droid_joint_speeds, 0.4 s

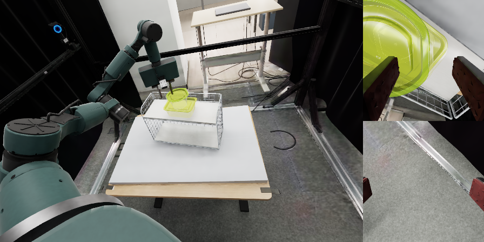R joints 118 -89 74 75 -9 -52 -157, 597 -410 -20, 58 -1 -81, -5 -100 -2, 86. L joints -155 -49 114 -86 -52 118 105, 607 605 333, 0 0 -100, -85 52 0, 44. Base. Head 44 49. Camera 243 35 768, 42 60 -68, 67 -71 -21

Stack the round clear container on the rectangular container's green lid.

[0.00, 0.00, 0.00, 0.00, 0.00, 0.00, 0.00, 0.00, 0.09, 0.06, -0.08, -0.13, -0.06, 0.03, -0.05, 0.49, 0.000, 0.000, -0.003, 0.00, 0.00]
